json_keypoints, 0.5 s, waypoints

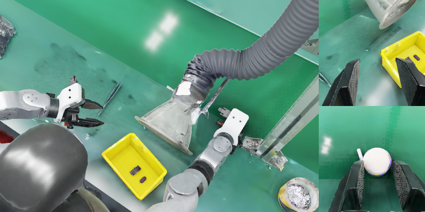R 476 -178 18, 86 0 -51, 0 -100 0, 31. L 236 116 151, 54 -67 -51, -74 -66 9, 42. Camera 14 -213 964, 36 24 -90, 55 -83 0
{"right": {"points": [372.8, -177.9, 79.2, 476.2, -152.6, 18.2, 476.0, -203.8, 18.0]}, "left": {"points": [171.4, 197.0, 211.9, 212.7, 95.8, 153.6, 258.7, 136.8, 147.8]}}

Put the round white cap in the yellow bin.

{"right": {"points": [365.7, -195.8, 89.9, 464.8, -155.4, 31.4, 473.8, -198.2, 33.6]}, "left": {"points": [171.3, 196.8, 212.0, 212.6, 95.6, 153.6, 258.7, 136.8, 147.8]}}
